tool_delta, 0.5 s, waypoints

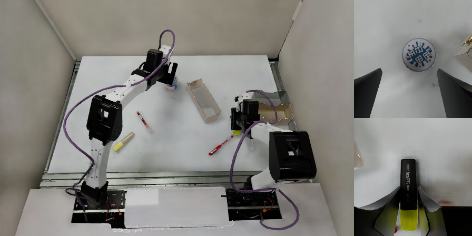R 277 911 506, -7 73 68, 100 3 7, 25. L -60 809 719, 32 57 76, 92 2 -40, 81. Camera 929, 0 86 50, 100 0 0

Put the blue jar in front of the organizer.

R503507500495500500519 L493507501498498501501
